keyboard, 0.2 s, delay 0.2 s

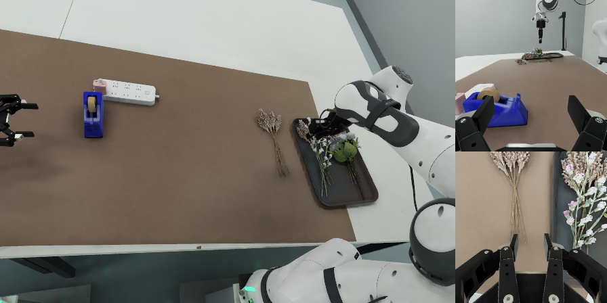R 518 691 548, -14 99 6, 98 13 14, 41. L -349 725 464, 98 0 19, 19 8 -98, 88. Camera 851, 23 82 52, 96 -27 0

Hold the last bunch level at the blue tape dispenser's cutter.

R> a15 f39 w11 l1 L> x1
